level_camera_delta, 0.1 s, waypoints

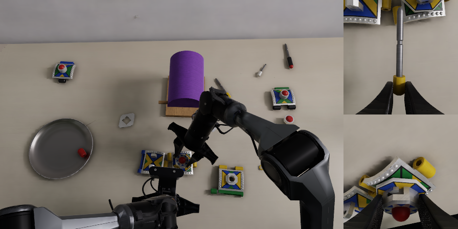R 15 824 245, -34 87 -37, 76 2 -65, 39. L -33 798 117, 1 97 24, 99 2 -11, 12. Camera 872, -2 90 43, 100 3 0

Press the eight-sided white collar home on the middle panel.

R499500497501499500461 L499500501500502501488
